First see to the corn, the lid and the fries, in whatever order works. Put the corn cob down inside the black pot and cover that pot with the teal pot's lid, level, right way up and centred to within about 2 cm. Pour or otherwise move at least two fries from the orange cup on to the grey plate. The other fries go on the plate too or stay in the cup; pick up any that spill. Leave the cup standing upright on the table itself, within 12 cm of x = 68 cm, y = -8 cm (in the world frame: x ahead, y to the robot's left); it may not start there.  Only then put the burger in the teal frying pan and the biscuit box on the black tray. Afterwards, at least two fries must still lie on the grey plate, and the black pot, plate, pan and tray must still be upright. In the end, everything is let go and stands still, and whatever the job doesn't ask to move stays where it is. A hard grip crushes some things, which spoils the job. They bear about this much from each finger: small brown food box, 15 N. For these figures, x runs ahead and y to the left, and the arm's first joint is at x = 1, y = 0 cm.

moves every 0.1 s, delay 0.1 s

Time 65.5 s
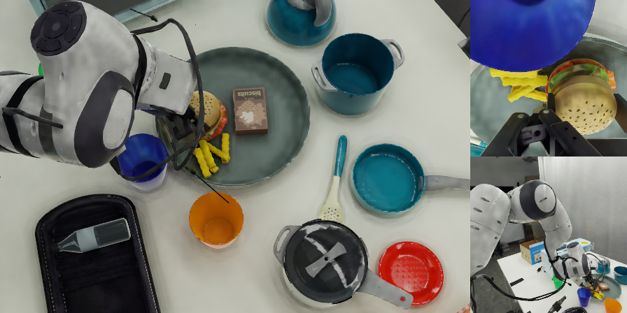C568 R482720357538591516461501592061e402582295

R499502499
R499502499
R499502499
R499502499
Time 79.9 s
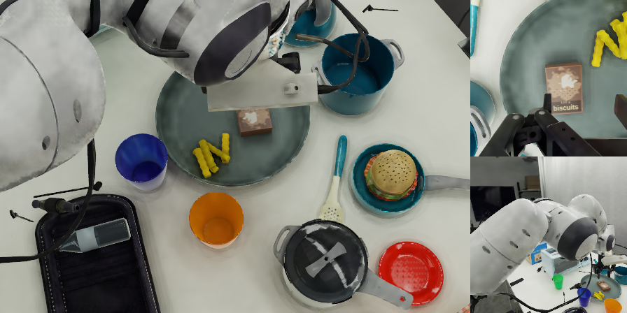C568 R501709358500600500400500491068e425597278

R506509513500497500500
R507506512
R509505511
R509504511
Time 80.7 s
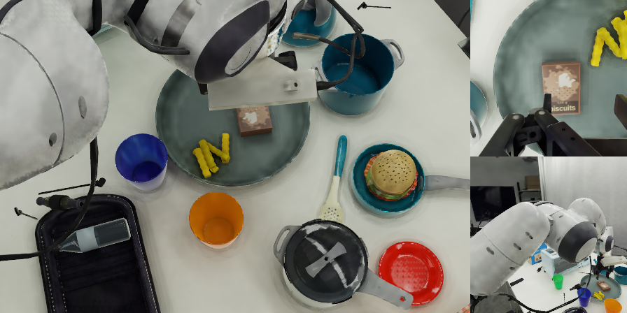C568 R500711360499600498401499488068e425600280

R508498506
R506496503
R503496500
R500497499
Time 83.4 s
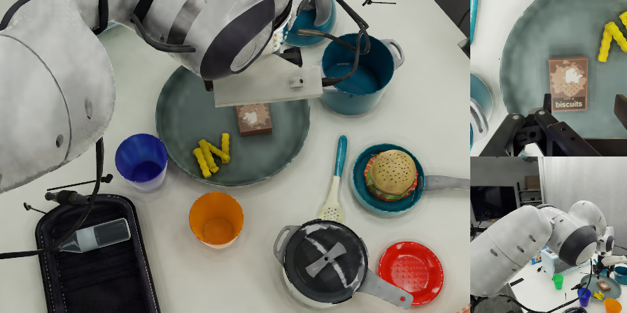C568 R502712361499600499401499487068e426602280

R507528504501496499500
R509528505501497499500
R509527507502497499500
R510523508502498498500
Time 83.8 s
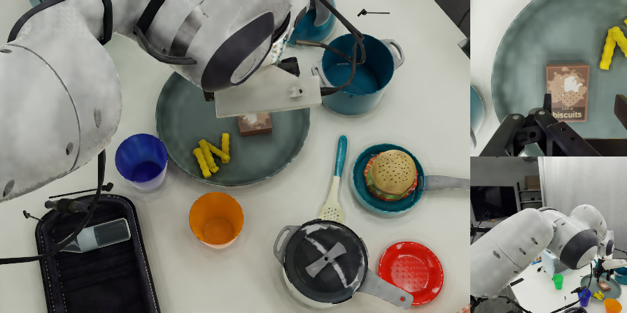C568 R501718359498600499401498485068e426605281

R511520509502498498500
R511518508
R510517508
R510517509
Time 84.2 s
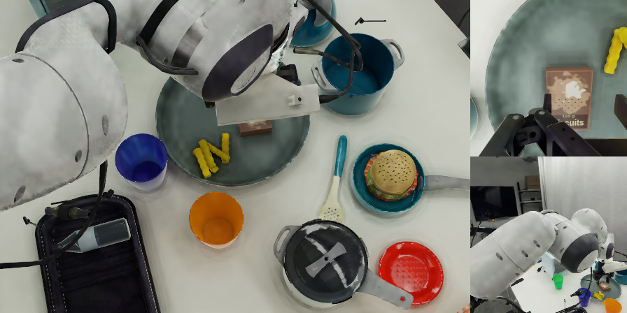C568 R501721359498600499401498484068e427607281

R510518509
R510516509
R510513509
R510511509
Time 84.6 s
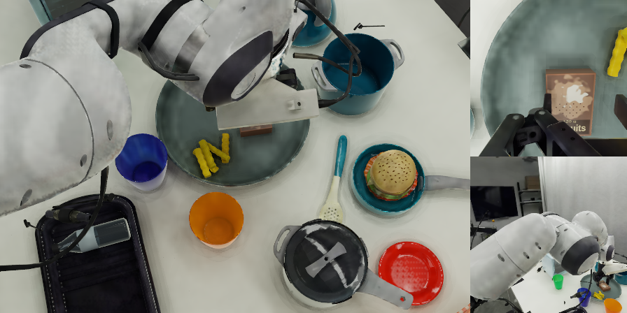C568 R501724359498600500401498484068e427609281

R510509509
R510508509
R510507509
R509504507
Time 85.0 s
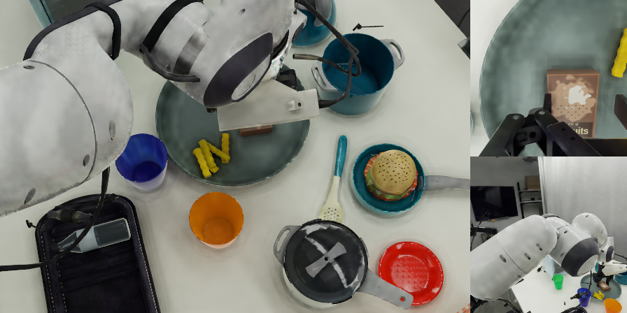C568 R502726360499600500401499483068e427611282

R508500504501500499480
R506497501500500499480
R503496499500500500484
R500497498500500500493
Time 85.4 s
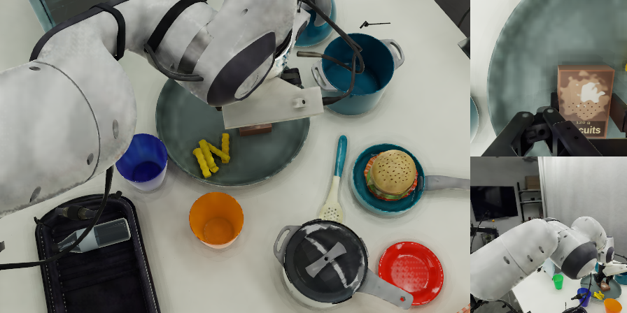C568 R504727362500600501402500483048e427613283

R498498498
R497499498
R497499498
R497499498
R497499498
R497499498
R497499498
R497499498
R497499498
R498499498
R498498498
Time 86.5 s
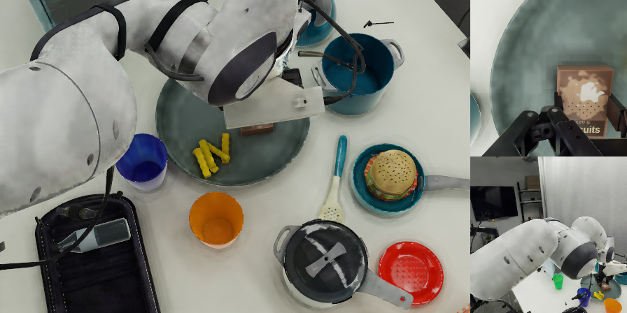C568 R504727362500600500402500482048e427613283

R499498498
R499498498
R499498499
R500498499
hold
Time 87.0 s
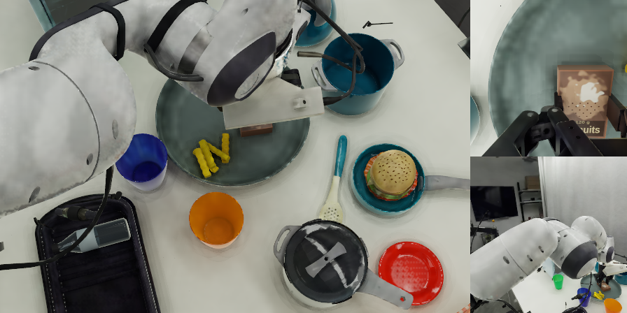C568 R504726361500600500402500482048e427613283

hold
hold
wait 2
R499483501
R499466501
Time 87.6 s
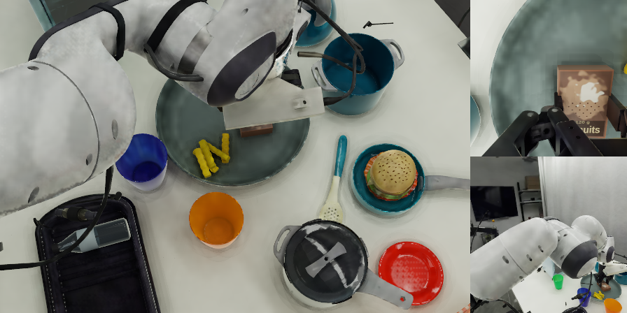C568 R504726361500600500402500482048e427610282

R492450490
R483440478
R475448465
R469459457
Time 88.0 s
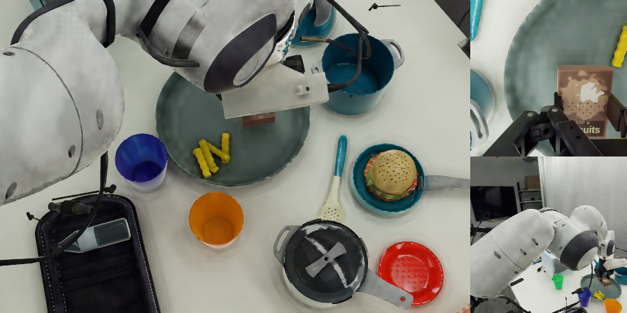C568 R503711359501600501402501482048e425601278

R466471454
R473484468
R474489470
R474490470
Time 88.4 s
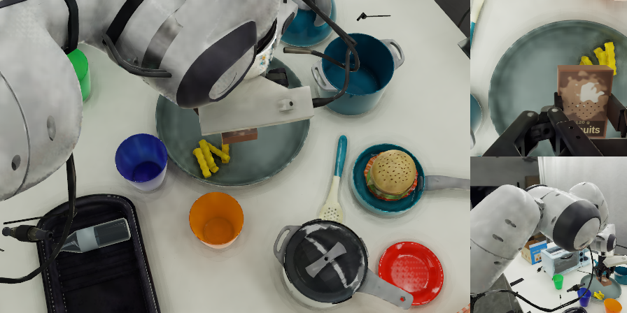C568 R495704347499600498402499481048e421586270

R472488467
R479489476
R479488474
R478488474502501499500
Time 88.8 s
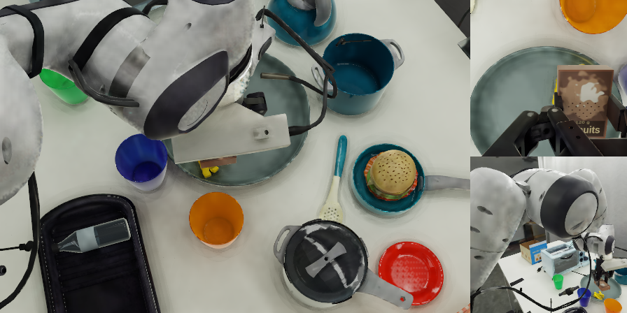C568 R488703337499600498402498482048e417577265

R475488470503501499500
R482489479503501499500
R482490477503500498500
R482491475503499498500
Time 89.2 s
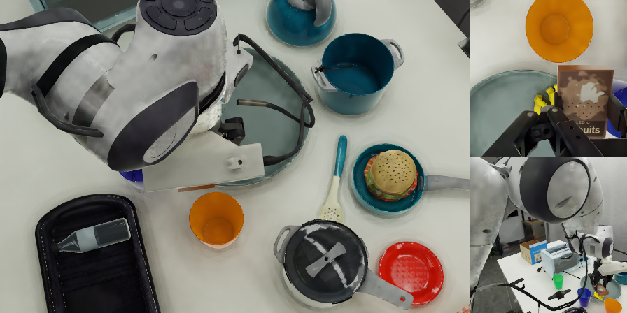C568 R481702327498600497401497484048e412570260

R479491472504499498500
R485491480504499498500
R485491479504499498500
R484492477504499498500
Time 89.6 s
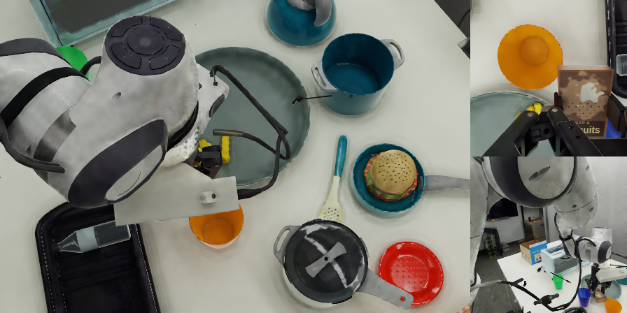C568 R473702318498600497401497484048e406564257

R481493474504498498500
R487493482503498497500
R487494481503498497500
R486495480503499497500
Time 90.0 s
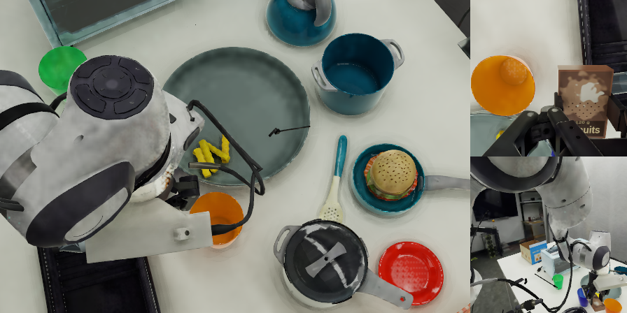C568 R466703308497600497401497484048e400560254

R484496476504499497500
R491495484504499497500
R491497482504498496500
R490499481503498496500
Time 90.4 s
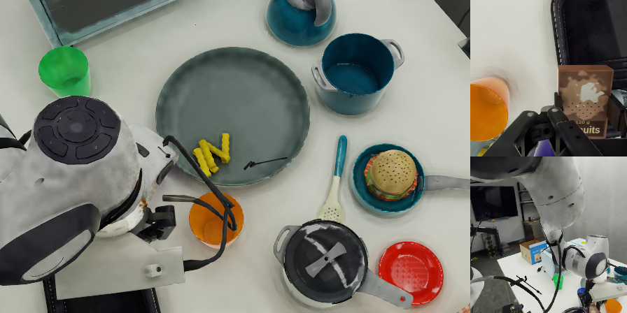C568 R459705299497600497401496485048e395557252

R487502477503498497500
R493499486503498497500
R495504486503498496500
R496509485504498496500
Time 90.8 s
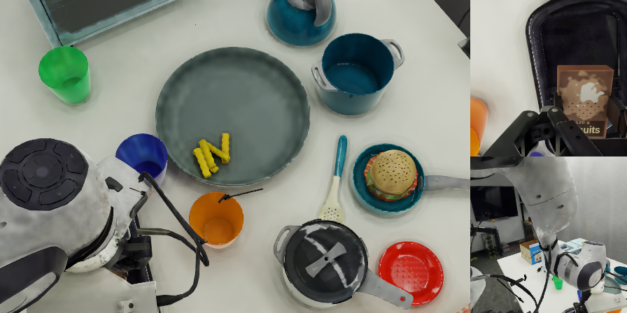C568 R452708291496600497401496485048e392555251

R495515482503498496500
R501511487503498496500
R507515494503498496500
R512518503503498496500
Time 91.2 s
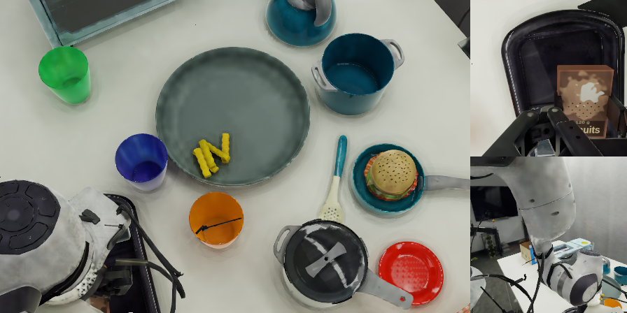C568 R446713283496600498401496484048e393555250

R513522507503499496500
R513522512503500497500
R513521515503500498500
R515519517503500498500
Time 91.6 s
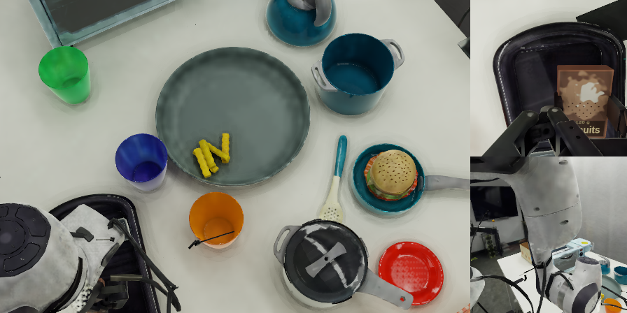C568 R445719281497600498401497483048e396557249

R518516517503500497500
R520514517503500497500
R521513516503500497500
R521513516503500497500
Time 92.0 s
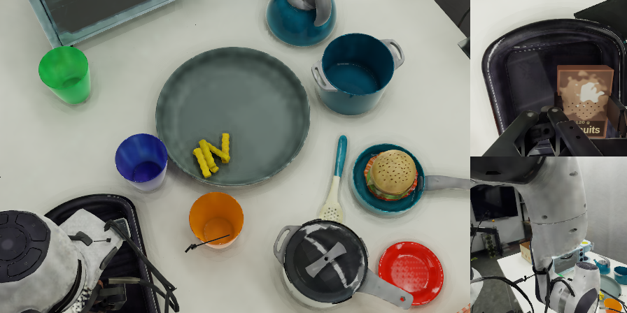C568 R444722281497600498402497483048e400559250

R521514516502500497500
R520512516502500497500
R520509516502500497500
R520506516502500497500
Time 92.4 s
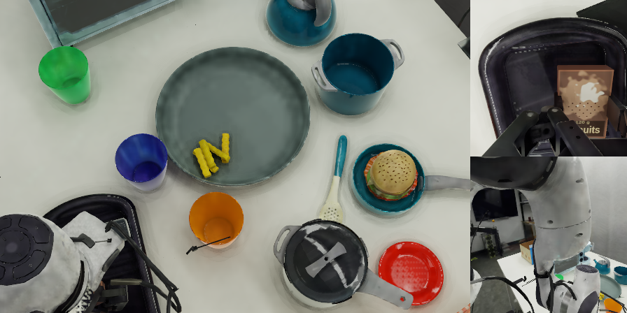C568 R444725281497600498402497483048e402561250

R521504515502500497500
R521504514502500497500
R518504512502500498500
R512504509
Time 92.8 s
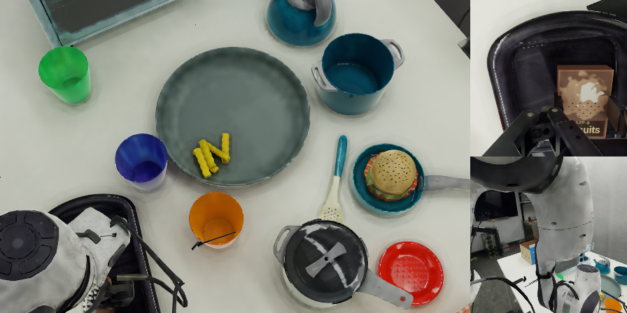C568 R448725284499600499401499483048e404562251

R506503505
R502501501
hold
R499498499
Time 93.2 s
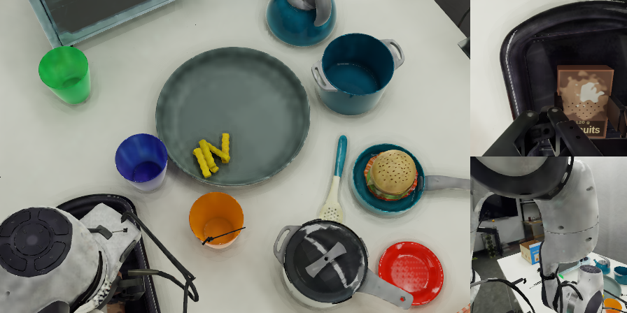C568 R450726285499600500401499483048e406564251

R499497499
R499497499
R499497499
R499497499
R499497499
R499497499
R499497499
R499497499500500500520
R498498499500500500520
R498498499500500500517
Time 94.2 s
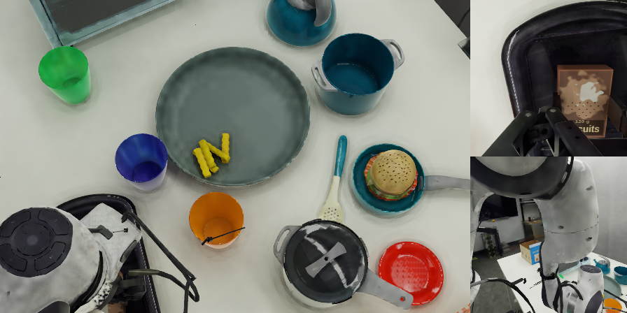C568 R450726285500600500401500483060e406564251

R497499499500500500508
R497499499
hold
hold
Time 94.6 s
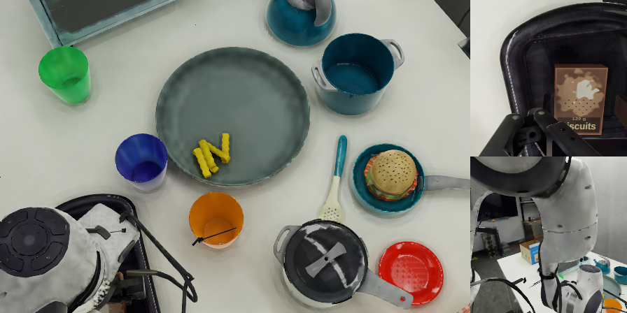C568 R449726285500600500401500483068e405563251

hold
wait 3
R501482500
R501464500
R500442498
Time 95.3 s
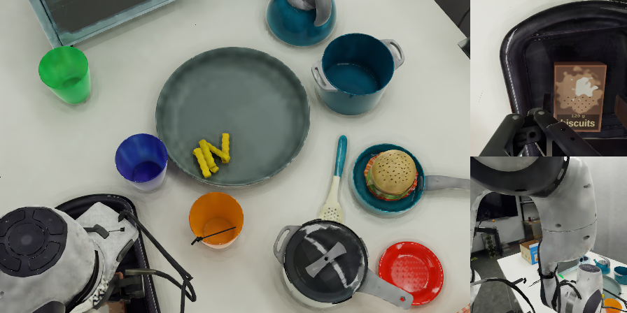C568 R450723286500600502401500484068e401561251

R499427492
R497419489496498500500
R494417488495497500500
R493440489496497499500
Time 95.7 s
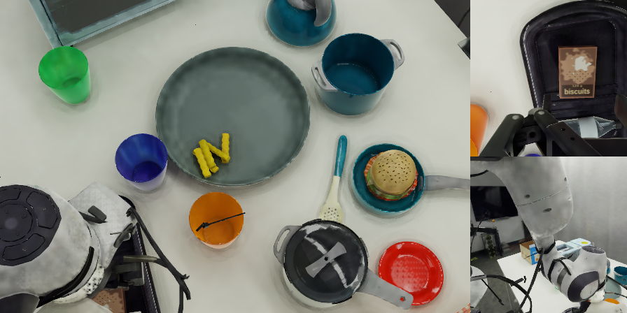C568 R451703287499600503401500486068e384552251

R493462492497496499500
R493483494498497500500
R493496497499497502500
R495500501500498503500
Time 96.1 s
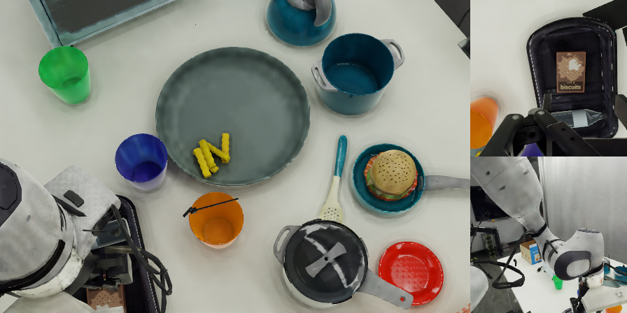C568 R450693284503600499401502485068e368548256

R497500504501498503500
R499499505501498502500
R501498505
R502498505
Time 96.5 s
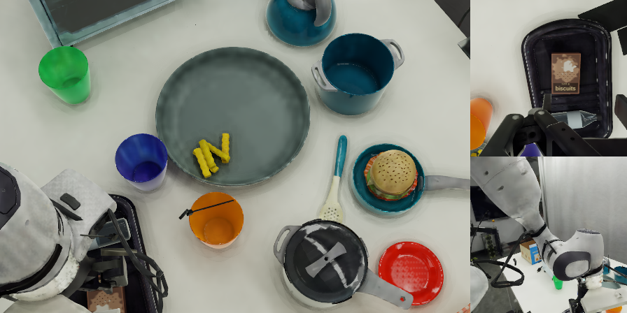C568 R449694284501600500401501483068e368548256

R502498504
R502499503
R501500502
hold
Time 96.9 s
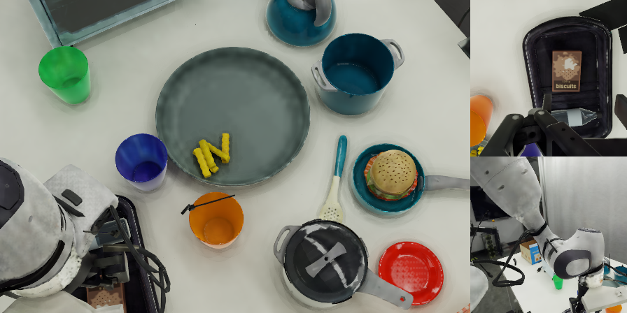C568 R450693284500600500401500483068e368548256

hold
hold
hold
hold
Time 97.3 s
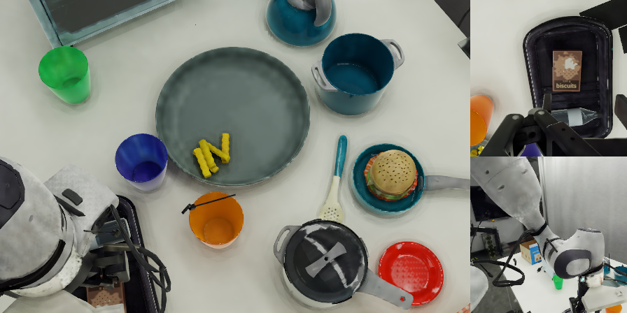C568 R450693284500600500401500483068e368548256

hold
hold
hold
hold
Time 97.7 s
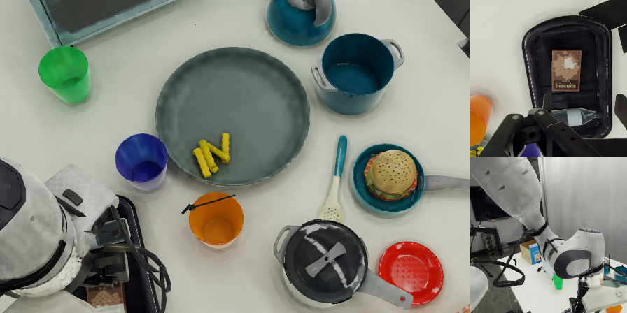C568 R449693285500600500401500483068e368548256

hold
hold
hold
hold
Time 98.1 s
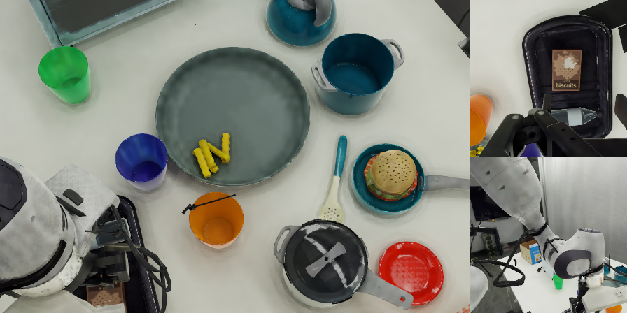C568 R449693285500600500401500483068e368548256

done
